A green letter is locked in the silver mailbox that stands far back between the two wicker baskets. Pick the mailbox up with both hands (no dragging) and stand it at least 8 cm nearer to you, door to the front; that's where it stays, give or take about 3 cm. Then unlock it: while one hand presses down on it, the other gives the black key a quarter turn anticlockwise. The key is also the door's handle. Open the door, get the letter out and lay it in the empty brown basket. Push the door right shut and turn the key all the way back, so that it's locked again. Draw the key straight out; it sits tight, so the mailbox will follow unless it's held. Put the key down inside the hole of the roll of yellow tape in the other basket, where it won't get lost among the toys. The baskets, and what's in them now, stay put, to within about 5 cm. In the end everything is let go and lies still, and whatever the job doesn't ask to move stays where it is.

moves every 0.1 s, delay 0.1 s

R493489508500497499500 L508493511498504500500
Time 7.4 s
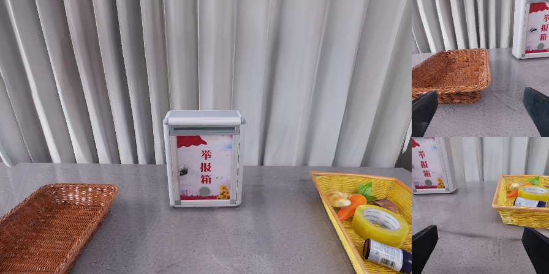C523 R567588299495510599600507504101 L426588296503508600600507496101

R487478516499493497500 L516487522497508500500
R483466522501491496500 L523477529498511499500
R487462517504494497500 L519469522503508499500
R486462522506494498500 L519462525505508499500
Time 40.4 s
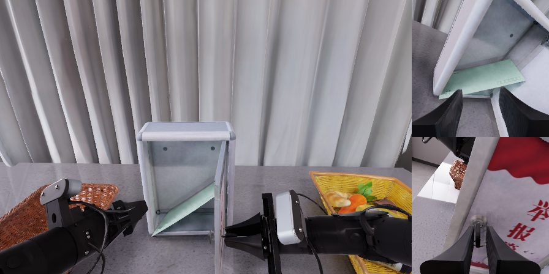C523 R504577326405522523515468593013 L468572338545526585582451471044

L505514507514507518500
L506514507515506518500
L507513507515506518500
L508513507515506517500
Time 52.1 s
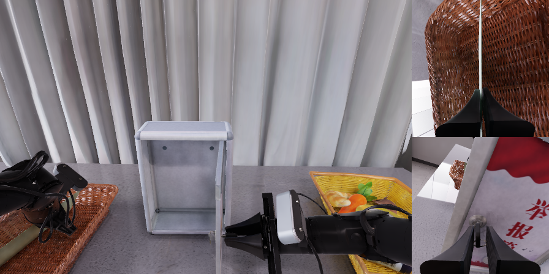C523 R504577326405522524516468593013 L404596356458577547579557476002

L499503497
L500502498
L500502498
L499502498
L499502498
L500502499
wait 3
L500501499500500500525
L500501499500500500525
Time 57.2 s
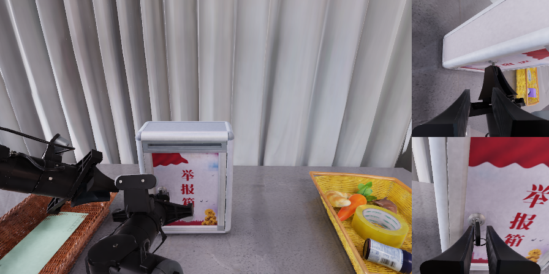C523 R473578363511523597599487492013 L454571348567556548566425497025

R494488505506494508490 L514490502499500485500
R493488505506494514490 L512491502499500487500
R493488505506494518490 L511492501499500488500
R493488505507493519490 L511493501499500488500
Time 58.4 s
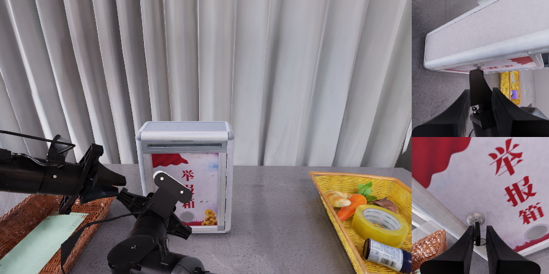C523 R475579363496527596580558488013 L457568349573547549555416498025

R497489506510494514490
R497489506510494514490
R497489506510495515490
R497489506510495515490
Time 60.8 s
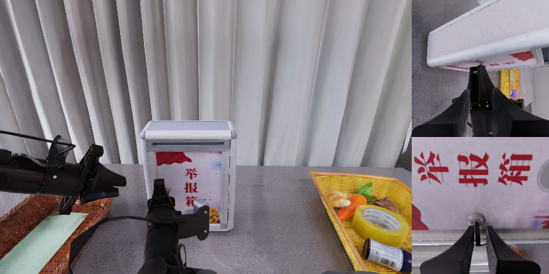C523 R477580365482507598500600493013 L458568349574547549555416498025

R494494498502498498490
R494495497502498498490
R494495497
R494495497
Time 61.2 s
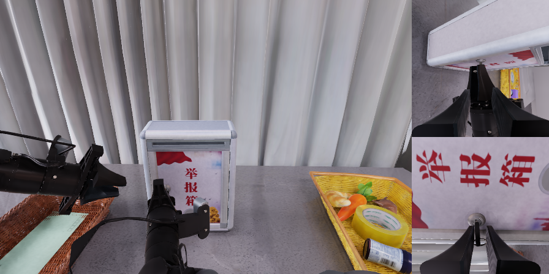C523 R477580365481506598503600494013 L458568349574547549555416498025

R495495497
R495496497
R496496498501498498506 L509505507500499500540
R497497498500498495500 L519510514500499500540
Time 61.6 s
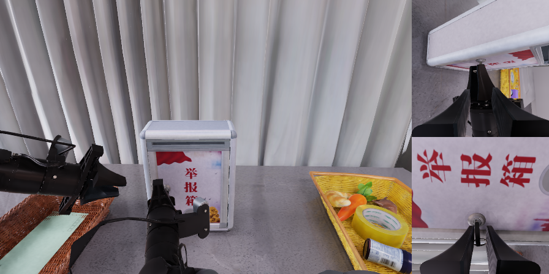C523 R477580365481506598504600495013 L458568349574547548555416498033

R498498499500499493500 L526514519500499500540
R499499499500499492500 L528514522500499500533
R499499499500499492500 L528512522501498500520
R499499499499499492500 L528511522502498500506
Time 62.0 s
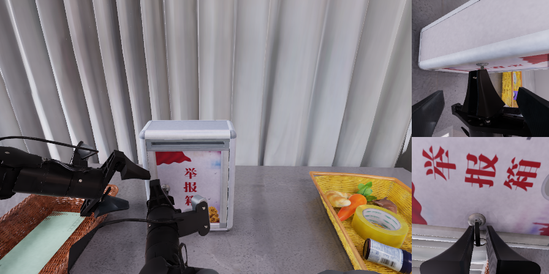C523 R477580365481506598512599496013 L466574354574548547555416498089

R500500499499499492500 L526509520
R501500500498499492500 L524507519
R501500500498499492500 L520505516
R502501500498500491500 L517502513
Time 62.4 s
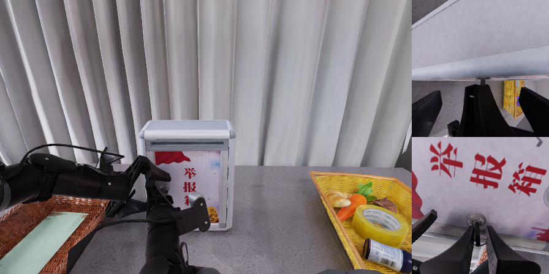C523 R476580365481507598522598497013 L474580360574548547555416499092

R501501497498500495500 L509498509
R500500494 L502494507503498500500
R499500490 L497492507503497500500
R500501488 L495491508503497501500
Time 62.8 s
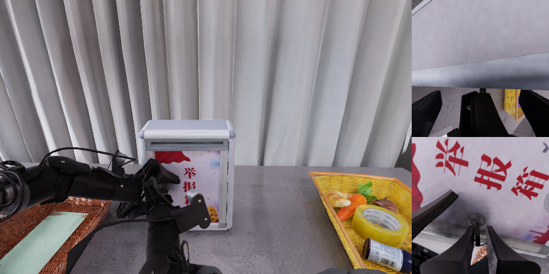C523 R476580365481508598528596497013 L478583361575548546555416499092

R498501483 L495491508503497501500
R497501479 L494491509503497500500
R497500477 L494491508503496500500
R501498480 L495491505502497501500
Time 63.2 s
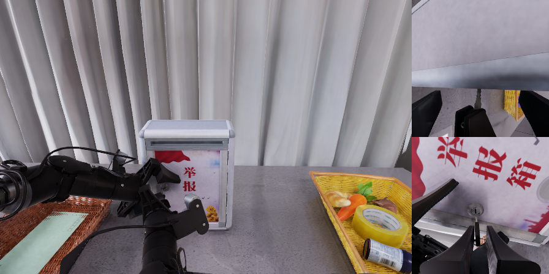C523 R474581361479510597529596496013 L478583362575548546554416498092

R507493486501503501500 L496491504502497501500
R511488491502504502500 L496491504502497501500
R512488492502505503500 L496491503503497501500
R511488491501505503500 L496491503503497501500
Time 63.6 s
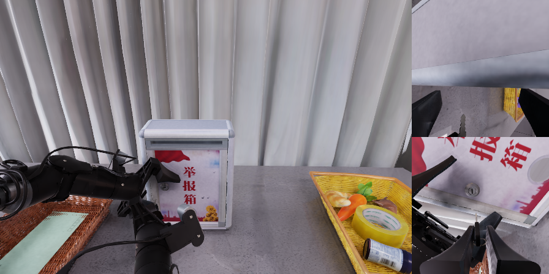C523 R472583356477512597531595496013 L478583363575548546554416499092

R511490491501504503500 L496492503503497501500
R511490493501504503500 L496491503503497501500
R510490496501504503500 L496492503503497501500
R510490499502504503500 L497493502
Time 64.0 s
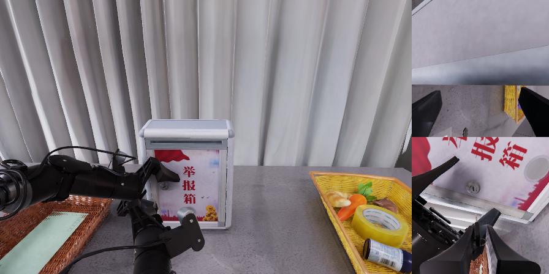C523 R472582353477512597530595496013 L478582363574548547555416499092

R511490500502505502500 L498495500
R511490500501505502500 L499497500
R510490500501504502500
R508492500501503502500
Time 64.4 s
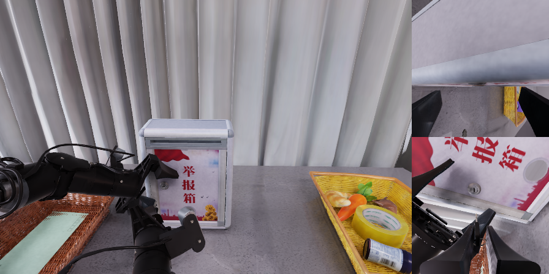C523 R473582353479511597529595495013 L477580364573547549555416498092

R505495500
R503499500
hold
hold
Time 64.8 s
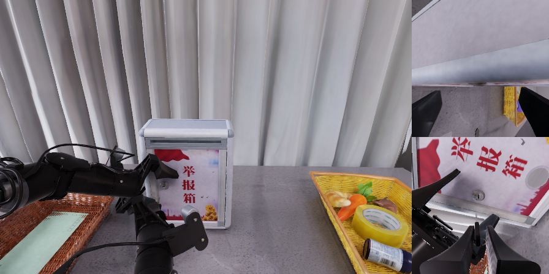C523 R475580353481510598528596496013 L477580364573547549555416498092

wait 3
R514501496498498495500 L498499496
R528502492496496491500 L495498492
R525501493497496491500 L496498492
R528501499497494491500 L494498491
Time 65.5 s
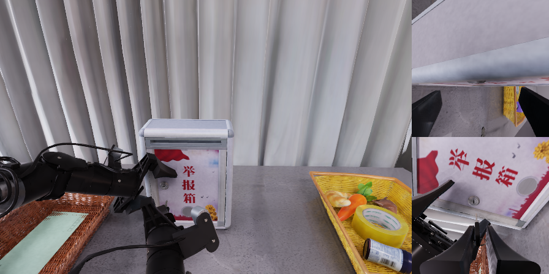C523 R481580351480514597532595493013 L476579363573547550555416498092

R531504502496493489500 L493499490
R537507504495492487500 L491498488
R526506504496494490500 L494500489
R526508504495494491500 L491499488499503500500
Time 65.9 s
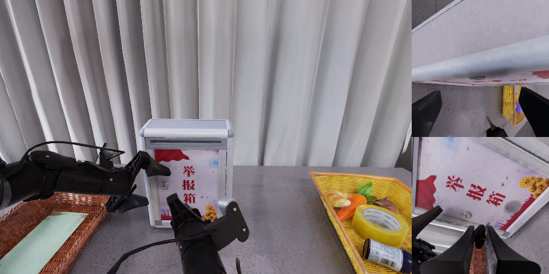C523 R492579351476520595541591492013 L473577362572546552555416499092

R530510503494494490500 L486497486499503500500
R538512503493493489500 L482495484499503500500
R527511503495495491500 L488497487499503501500
R527511503495495491500 L488498487499503501500
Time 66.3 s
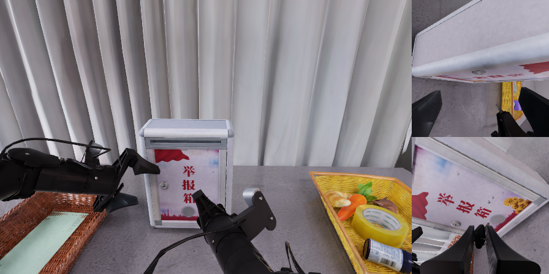C523 R503579352471526592549587490013 L467574359572546552554416499092

R531512503494494490500 L485498486498503500500
R539514504492494489500 L482496485498503500500
R528513504493496492500 L487499488498503500500
R528513503493496492500 L496503492498503499500
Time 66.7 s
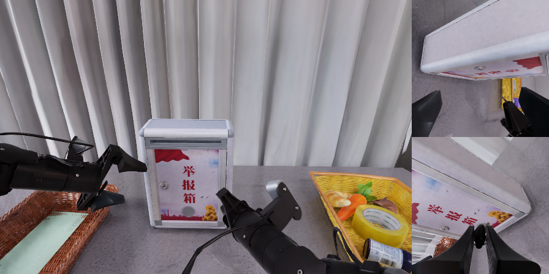C523 R514579352468533589557582490013 L461571356572546552555417498092

R532514503492496491500 L502506495498503499500
R540514504491496489500 L504507496498503499500
R529513504492497492500 L504507496498503499500
R529513504491498492500 L504506496498502499500
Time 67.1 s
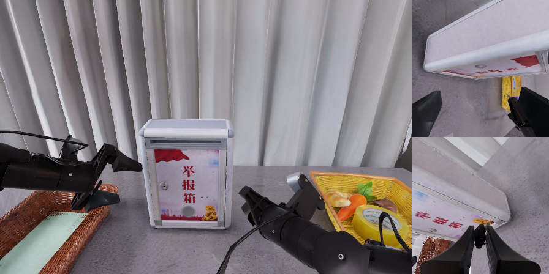C523 R524579353467540586565575489013 L460570355572547552555417498092

R534513504490499492500 L503505498
R541511506489499491500 L502503499
R528508506492499494500 L502502500
R528507506492500494500 L502502500
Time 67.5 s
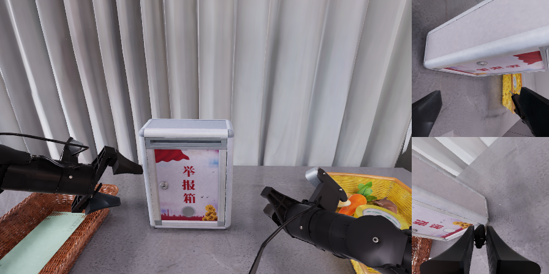C523 R536581353470550581573567487013 L460571354573547550555417498092

R533507507491501493500
R540507508490502492500
R529506507491502496500
R528506506491502497500
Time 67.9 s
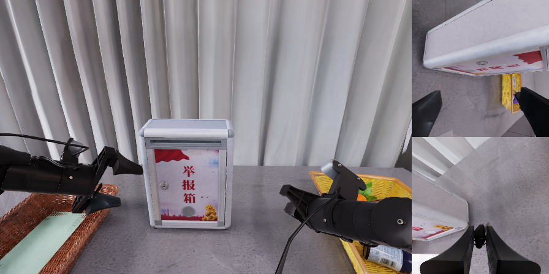C523 R547581354476558578581556484013 L460572354573547550555416498092

R532506507490502496500
R539506507489502494500
R528508507491502497500
R527512507490502497500
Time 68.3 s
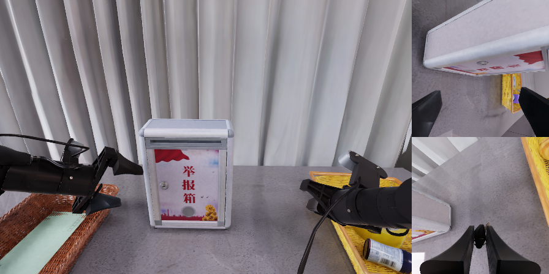C523 R559579354483565574586546480013 L460572354573547550555416498092

R531515507488503496500
R538515507486503495500
R527514507489503498500
R527516506489503498500
